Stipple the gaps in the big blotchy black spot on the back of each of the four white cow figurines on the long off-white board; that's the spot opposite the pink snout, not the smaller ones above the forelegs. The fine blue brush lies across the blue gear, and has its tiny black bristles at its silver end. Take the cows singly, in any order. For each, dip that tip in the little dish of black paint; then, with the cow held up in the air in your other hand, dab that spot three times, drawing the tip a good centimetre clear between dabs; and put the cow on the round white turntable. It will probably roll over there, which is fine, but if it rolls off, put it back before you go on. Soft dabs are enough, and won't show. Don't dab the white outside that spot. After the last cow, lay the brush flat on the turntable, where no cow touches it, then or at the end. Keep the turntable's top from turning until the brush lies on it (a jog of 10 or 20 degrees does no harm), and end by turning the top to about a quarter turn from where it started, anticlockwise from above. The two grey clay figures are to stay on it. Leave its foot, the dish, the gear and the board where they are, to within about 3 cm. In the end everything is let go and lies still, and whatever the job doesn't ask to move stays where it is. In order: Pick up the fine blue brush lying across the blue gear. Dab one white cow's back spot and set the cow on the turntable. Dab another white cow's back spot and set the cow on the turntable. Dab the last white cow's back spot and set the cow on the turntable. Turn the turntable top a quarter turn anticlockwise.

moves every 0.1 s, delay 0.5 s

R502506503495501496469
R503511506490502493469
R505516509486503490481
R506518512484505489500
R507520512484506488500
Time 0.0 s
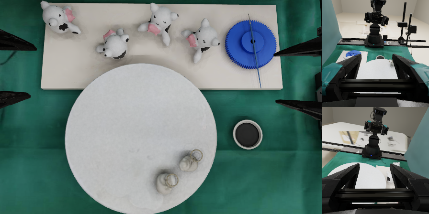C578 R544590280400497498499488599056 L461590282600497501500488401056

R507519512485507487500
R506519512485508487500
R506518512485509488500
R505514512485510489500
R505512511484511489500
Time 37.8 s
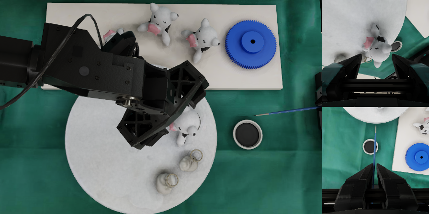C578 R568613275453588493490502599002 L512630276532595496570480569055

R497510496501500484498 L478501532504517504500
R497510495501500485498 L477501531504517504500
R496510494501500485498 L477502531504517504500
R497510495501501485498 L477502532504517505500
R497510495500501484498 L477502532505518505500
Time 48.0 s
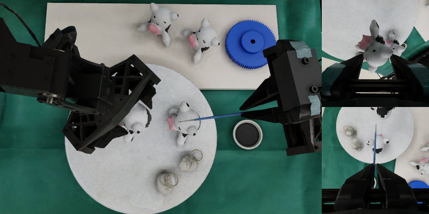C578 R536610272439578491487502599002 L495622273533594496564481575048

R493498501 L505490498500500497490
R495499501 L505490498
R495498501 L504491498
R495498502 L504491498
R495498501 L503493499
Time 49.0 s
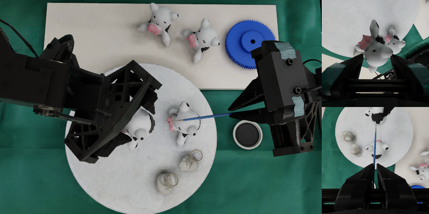C578 R531610272437578491488501599002 L497620270536593496560480577048

hold
hold
R497502500
R495504500
R495502499
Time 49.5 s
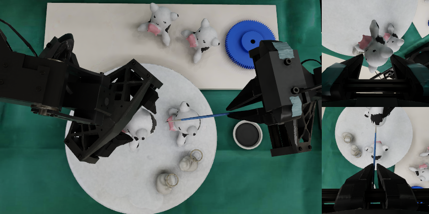C578 R531610272437577491488501599002 L497619270537593496560479577048

R495502499
R494502500
R495502499
R494501499
R493501499
R492501499
R492500499
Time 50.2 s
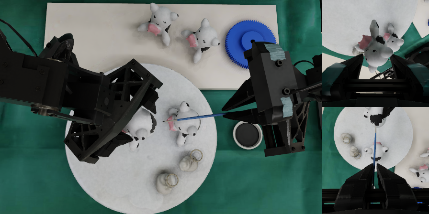C578 R529612272437578491488501599002 L497619270537593496560479577048

R494500499
R496500499
R497499499
R498499499
R500500500
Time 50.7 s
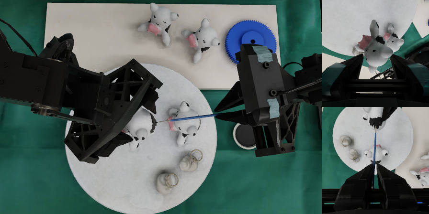C578 R526613272438578491488502599002 L497619270537593496560479577048

hold
hold
hold
R508498501
R517496502
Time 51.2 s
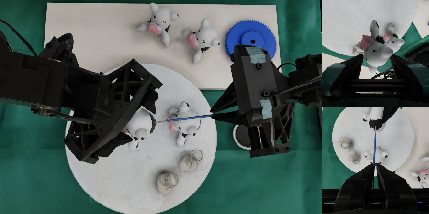C578 R525613272438578491488502599002 L497619270537593496560480577048

R523495502
R525495502
R512499500
R499503500
R496504499
R493504499
R491502499
R490501498
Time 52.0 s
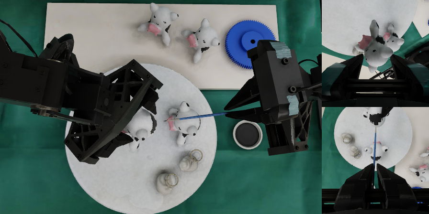C578 R531611272436577491488502599002 L497619270537593496560479577048

R491501498
R491500498
R492500498
R492500498
R495500499
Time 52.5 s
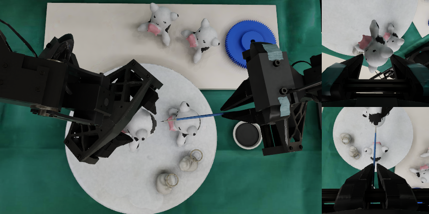C578 R529613272437577491488502599002 L497619270537593496560479577048

R497499499
R498498499
R499498499
R499498499
R499498499
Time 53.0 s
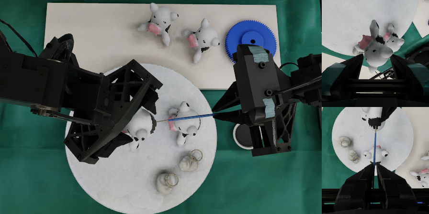C578 R525614272437577491489502599002 L497619270537593496560479577048

R499498499
hold
hold
hold
hold
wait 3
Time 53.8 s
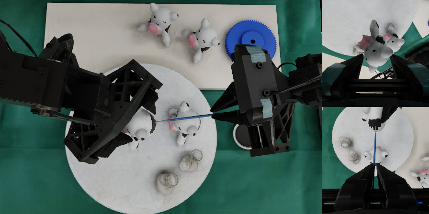C578 R525613272437578491488502599002 L497619270537593496560480577048

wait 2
R508498500
R516496502
R523494502
R527499503
R515503502
R503507500
R499508500
R496509500
R494507500
R493506500
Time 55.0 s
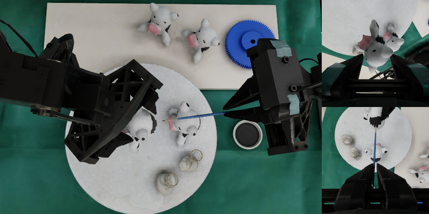C578 R530610272436576491488502599002 L497619270537593496560479577048

R493505500
R495505500
R495505500
R495504500
R498504499
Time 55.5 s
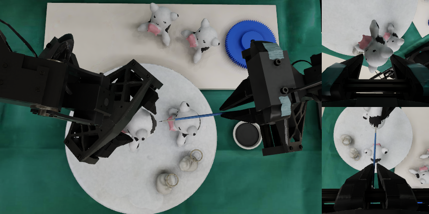C578 R528612272437577491488501599002 L497619270537593496560479577048

R500503500
R501503500
R501503500
R501503500
R501503500
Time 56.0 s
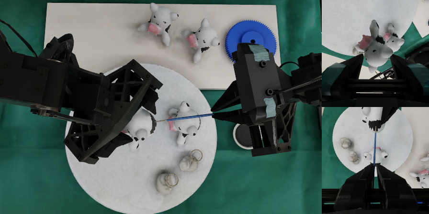C578 R525612272437577491488502599002 L497619270537593496560480577048

R501502500
R501502500
R507501501
R513499501
R521497502 L501514500499498500490
R524496502 L500527500498496501490
R521497502 L498531500498496502490
R521498502 L496532500499498503490
R521499502 L496531500500499503490
R520499502 L495530500500499504490
R518499502 L495527501500499504490
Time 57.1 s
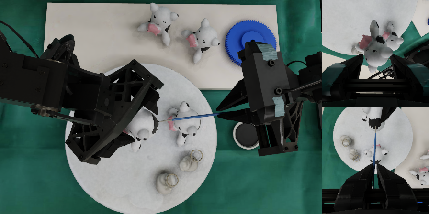C578 R528612272437577491488501599002 L498619270539592496559479578048

R514502502 L495521501500499504490
R512502502 L495517501500499503490
R512502501 L495516500500500503490
R512501501 L495516500500500503490
R513502501 L495517501500500504490
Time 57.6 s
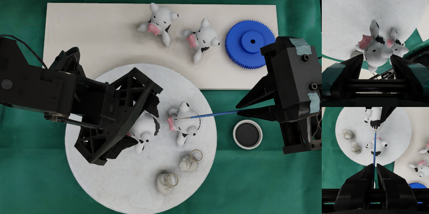C578 R535609273436577491488501599002 L498628270540592496556479580048

R513502502 L495516500500500504490
R511503502 L494515500500500504490
R508504501 L494513501500500504490
R506504501 L494512501500500504490
R505504501 L494512501501500503490
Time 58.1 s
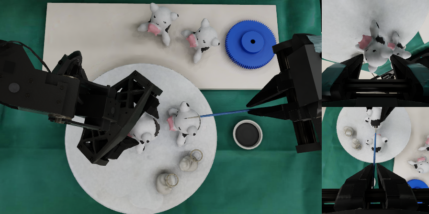C578 R539608273436577491488501599002 L498631270540591495556479580048

R504504501 L494511501501500503490
R504505500 L494511501501500504490
R503503501 L496507500
R502502501 L498505500
L498503500
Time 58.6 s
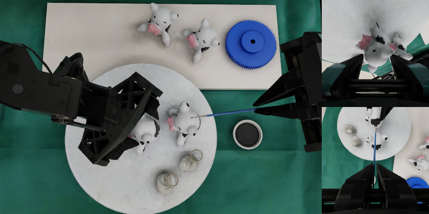C578 R541608273436577491488501599002 L498632270540592495556480581048

hold
hold
hold
hold
L501500500500500500514
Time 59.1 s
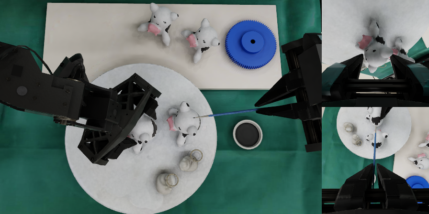C578 R542609273437577491488501599002 L497635270537593496556481580048

L501500500500500500508
L500500499500500500507
L501499500
hold
hold
hold
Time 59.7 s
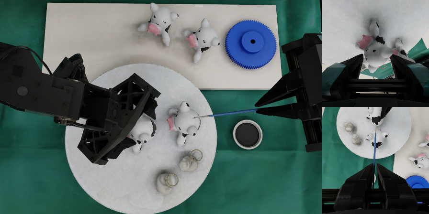C578 R542609273437577491488501599002 L497635270537593496556481580054

R504505499500501493498 L495486502
R509511498501501487498 L490472504499499500500
R510511498501501485498 L494462514498495501500
R510510497501500485498 L501460524497492502500
R509509498501501486498 L504465529497491503500
R508509498501501486498 L506477535498489503500
R509509497501500485498 L508489538498488504500
R508508497501500486498 L509496537498488505500
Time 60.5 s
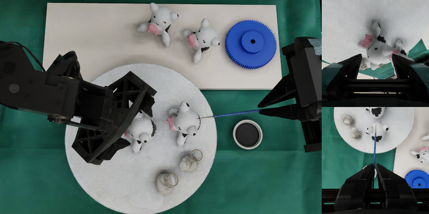C578 R545612273447584492490502599002 L494630271534594496556483581055

R508508497501501487498 L509504538498488505500
R508509497501501486498 L509507539498488505500
R508509498501500486498 L509509538498488505500
R509509498501500486498 L509509540498487505500
R510509497501501486498 L510509540499487505500
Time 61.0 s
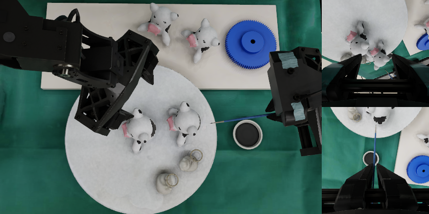C578 R549617272465594494491503600002 L496623284529596498544489589055

R509508497501501487498 L509508539499488505500
R509509497501500486498 L509509539499488505500
R509509497501501485498 L509508541499488505500
R509509497501501486498 L508507540499488505500
R509508497501501486498 L508507540499488505500
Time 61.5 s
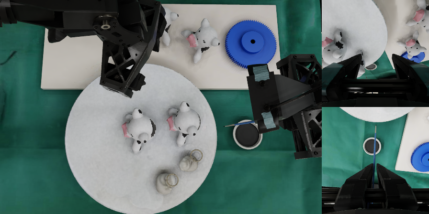C578 R553622272486599496493503600002 L499627300520598500528495596055

R509508497501500487498 L507507538499488505500
R508507498501500488498 L507506534499490504500
R505505497500500491498 L505502528499492502500
R505504498500501492498 L504500522500493502500
R504503498500500493498 L504499518500494501500
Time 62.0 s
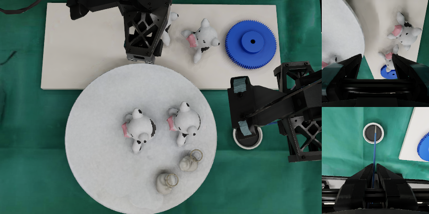C578 R558627271508600497495503600002 L503633317511599500511498599055

R504502499501500494498 L504498516500495501500
R502501498501500496498 L503497515500496500500
R502501499501500496498 L502497514500496500500
R502501499500500496498 L501497513500496500500
R502501499500500496498 L501497512500497500500
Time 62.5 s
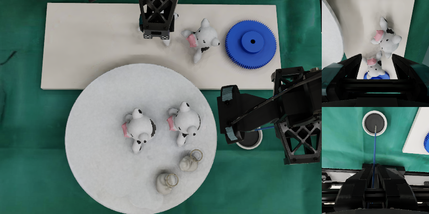C578 R561631270524597498496503600002 L505638328504600500498500600055

R502501499500500497498 L501496512500497500500
L501496510
L500494507
L500493505
L500493504
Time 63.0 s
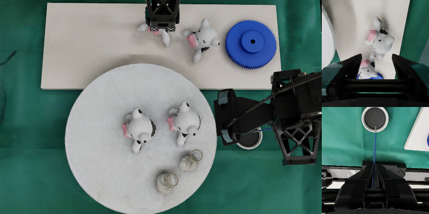C578 R562633270530595499497503600002 L506639333502600499494501600055

L500494504
L500493504
L500493504
L500495503
L500496502
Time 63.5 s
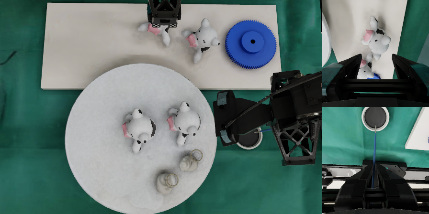C578 R563633270532595498497503600002 L506640335501600499492501600055

L500496500
L500496500
L500496500
L500498499
L500497500
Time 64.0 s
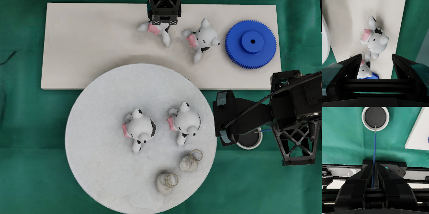C578 R563633270532595499497503600002 L506639336502600499491501600055

L500498500
hold
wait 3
L500503500500499501500
L500506500
L500509499
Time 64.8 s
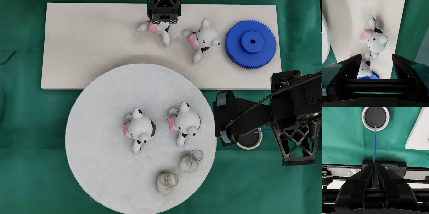C578 R563633270532595499497503600002 L506638336502600499491501600055

L499512499
L499515499
L497517498
L497516498500499503500
L497516498500499503500
L498517497
L497520496499501503500
L498521496499501503500
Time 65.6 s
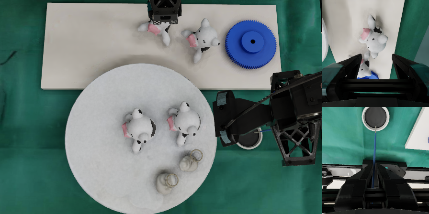C578 R563633270532595499497503600002 L507640336503600500490500600055

L498522496499501503500
L498522496498501503500
L497521495498500504500
R500503500 L497520496499500504500
R499506499 L497521496499501503500
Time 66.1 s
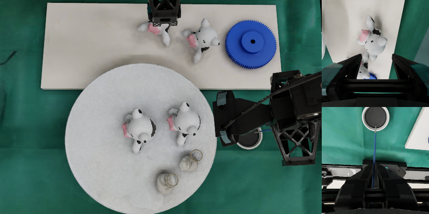C578 R563633270532595499497503600002 L507642337503600501489499599055

R499508499 L498522495498501503500
R500507500 L497519496498501503500
R501508500 L496517496498500504500
R502509500 L497516496499501504500
R502510500 L497515496499501503500
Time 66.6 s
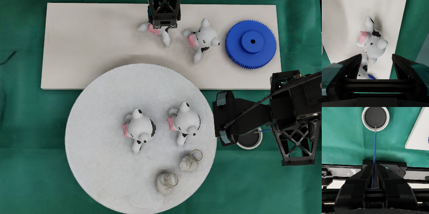C578 R562633270532595499497503600002 L507644337503600501489499599055

R502510500 L497514496499501503500
R502511500 L497514495498501503500
R502511501 L498511496
R503508501 L498507498
R504506501 L499503498
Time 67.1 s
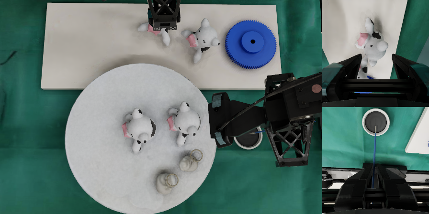C578 R561636269531595499497503600002 L507646337503600501489499599055

R504505501 L499502499
R504505500
R504504501
R500500500500500500498 L500500500
L500500500
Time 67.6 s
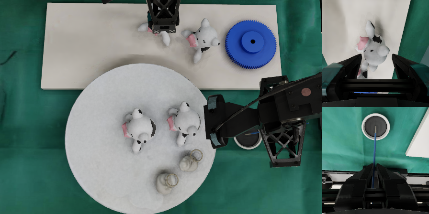C578 R560639269531595499497503600002 L506649336501600500489500599055

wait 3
L500499500500500500460
L500500500500500500460
L500500501500500500460
L500500500500500500460
L500500500500500500460
R504486500 L500482497500501499490
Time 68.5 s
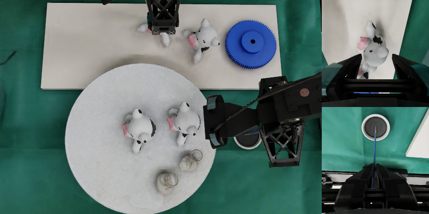C578 R560639269531595499497503600002 L506650336501600499490501599049

R507472500500499502498 L499466495
R501469498499499507498 L499454490500504497490
R493473496498498511498 L501444485501507493490
R489477495498498513498 L502443481502508492490
R491483496499498510498 L502458484501506493490
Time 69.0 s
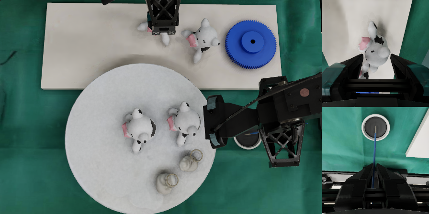C578 R560639269531595499497502600002 L506650336500600499490501599049

R489486496499498511498 L499463481501506494490
R487487496498498512498 L497462478500507494490
R485487495498497514498 L496456474501508494490
R488489497498498511498 L497466480501506495490
R488488496498498511498 L496472475501506495490
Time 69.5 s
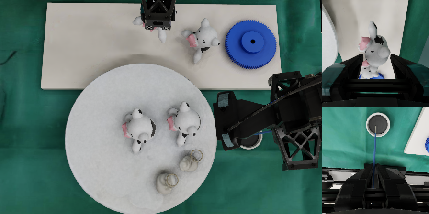C578 R559630268522597498494504600002 L504636331502600499497501600049

R487488496498498512498 L494475468500507494490
R484486495498497514498 L493473461501509493490
R489489496499497511498 L496479470501507494490
R488489496499497511498 L495484470501506494490
R487488496498497512498 L493488467501506495490
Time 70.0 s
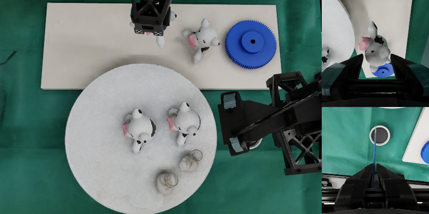C578 R555626266508600496491505599002 L503624323507600499507500600049

R485487495498497513498 L492487461501507494490
R490490496498498510498 L495489467500506495490
R490490496499498510498 L495490468500506495490
R489489496498498512498 L493491466501505495490
R487489495498497513498 L492490461501506494490
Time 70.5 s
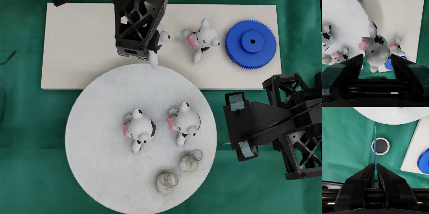C578 R550623264493600494487505599002 L500618310512599499517499599049

R491492497499498510498 L495491468501506495490
R491492497499498510498 L495491469500506495490
R490490496499497511498 L494492467501505495490
R487489495498497513498 L492491460501506494490
R491492496498498510498 L494492468500506495490
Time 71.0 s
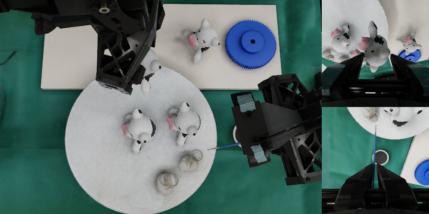C578 R544618262477597491483505598002 L497616295516599499526497596049

R491492497499498510498 L494492468500506496490
R490490496498498511498 L494493467500505496490
R487489495498497513498 L492493460501507495490
R491492497498498510498 L494493468500506495490
R487492495499498509498 L494497468500506495490
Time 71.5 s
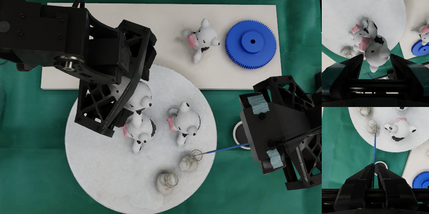C578 R540615260463592488478504598002 L494614280522598498536493593049

R482492493498498510498 L495501469501506495490
R479491492498498511498 L494502466501506495490
R481493494499498509498 L494502468500506496490
R482496495499499506498 L496502475500505496490
R483496495499500504498 L497504482500503497490
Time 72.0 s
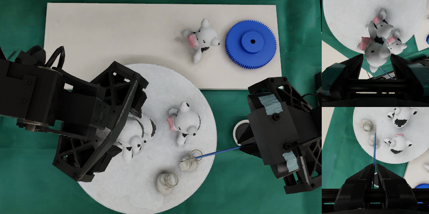C578 R535612259451586484475503597002 L491613266526597497544491589049

R484496495499500503498 L498503485500503497490
R486496495 L498503486500502497490
R488496496 L499502488500502497490
R489495497 L499501490
R489495497 L499501490
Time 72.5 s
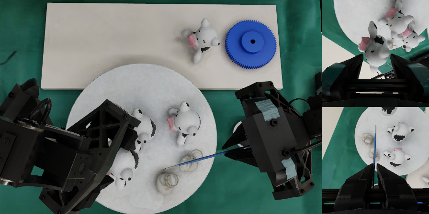C578 R529611256442580482472502596002 L489615254530595497551487585049

R489495498 L499501490499502498490
R490495498 L499502490
R492495498 L500501493
R494495499 L500500495
R496494499 L501499497
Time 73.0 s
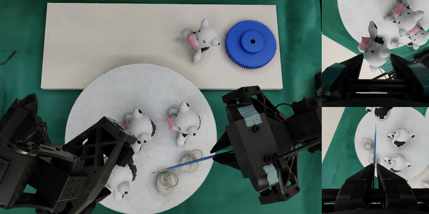C578 R524611255442579482472502596002 L488617249532595497553485583049

R496494499 L501499497
R497494499 L501499497
R498497500 L501499497
R499498500 L500499497
L500499498
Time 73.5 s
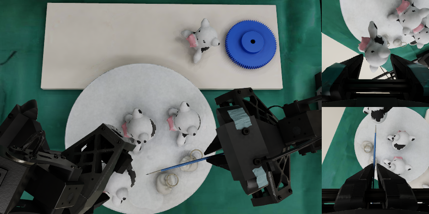C578 R522612254442579482472502596002 L488618247533594496555485582049

R499498500
hold
hold
hold
hold
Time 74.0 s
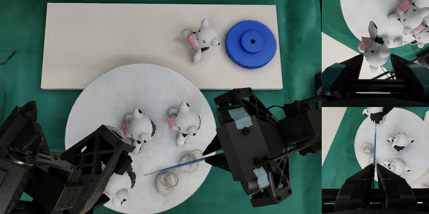C578 R522611254441578481472502596002 L488618247533594496555485582049

R498500500
R495500499
R493501499
R492501499
R493502499
R493502498
R493503498
R492503499
